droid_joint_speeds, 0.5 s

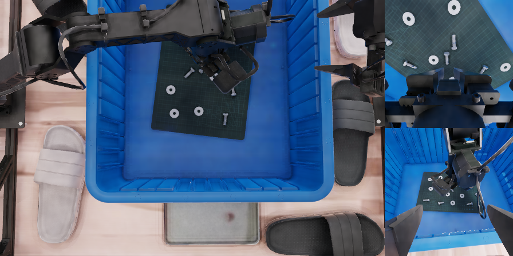R joints -18 52 64 -54 -10 -9, 52 -201 291, 6 74 -67, 100 -7 1, 80. L joints 10 142 126 -72 0 -30, 86 -22 52, 0 -5 -100, 77 64 -3, 18. Camera -118 -7 861, 6 2 -100, 0 -100 -2

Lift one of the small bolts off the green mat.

[0.00, 0.00, 0.00, 0.00, 0.00, 0.00, 0.00, -0.04, -0.06, -0.22, 0.13, 0.02, -0.03, 0.76]
